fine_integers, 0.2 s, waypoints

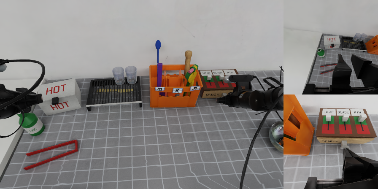R 458 -302 45, 66 0 -75, 0 -100 0, 0. L 286 334 277, 74 9 -67, 12 -99 0, 30. Camera 11 35 589, 66 2 -75, 0 -100 -3
45756,-30231,4529,-29406,-4,-11011,0,28558,33412,27713,-28181,-1650,-12618,2953

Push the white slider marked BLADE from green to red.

45503,-30440,6879,-29441,10,-10916,0,28555,33408,27700,-28192,-1643,-12596,2978
